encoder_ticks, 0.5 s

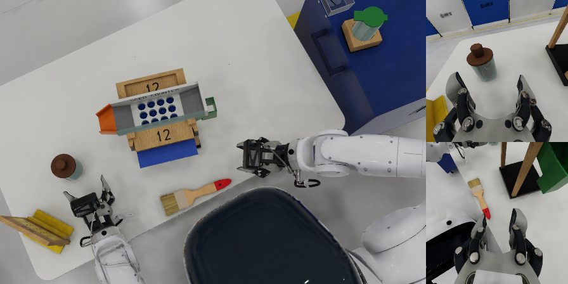R joints -72 -16 43 -124 -42 -5 12, 322 -139 152, 47 68 -57, 82 -57 0, 50. L joints 84 -86 -91 -78 97 -5 14, 496 253 70, 99 -10 -14, -12 -98 -16, 99. Camera 195 26 1299, 17 -11 -98, -52 -85 0
1234,1868,2533,639,1573,1993,2181,50,3008,1068,1015,1163,3151,1994,2208,99

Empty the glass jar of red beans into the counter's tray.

1234,1868,2533,639,1573,1993,2181,50,2983,1058,997,1175,3085,1996,2137,100
